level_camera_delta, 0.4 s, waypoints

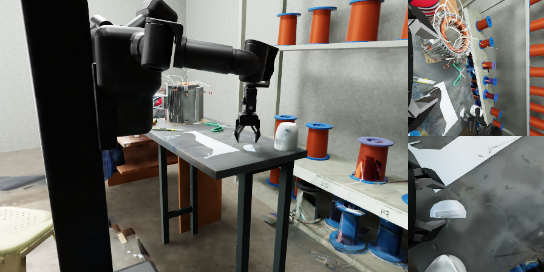R 187 351 1223, -1 100 3, 100 1 1, 68. L -266 8 1600, 82 55 14, 17 0 -99, 107. Camera 388, 0 26 97, 100 0 0

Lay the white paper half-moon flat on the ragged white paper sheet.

R503502504496498498499
